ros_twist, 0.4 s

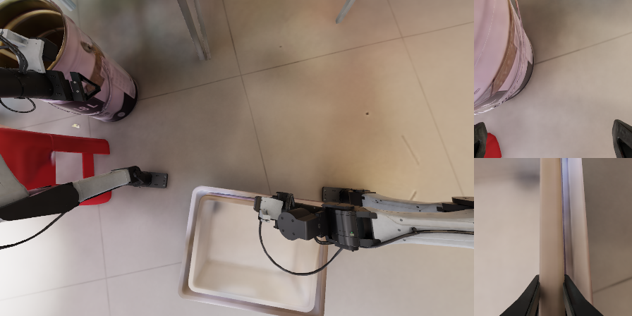R -41 -77 176, -4 61 -79, 100 -5 -8, 18. L 272 500 313, 47 1 -88, 0 -100 -1, 98. Camera 55 -1 715, 11 5 -99, 8 -100 -4

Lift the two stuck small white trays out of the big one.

right_twist: {linear: {x: 0.002, y: 0.000, z: 0.001}, angular: {x: -0.01, y: 0.00, z: -0.01}}
right_gripper: {position: 0.000}
left_twist: {linear: {x: 0.000, y: 0.000, z: 0.000}, angular: {x: 0.00, y: 0.00, z: 0.00}}
left_gripper: {position: 0.098}
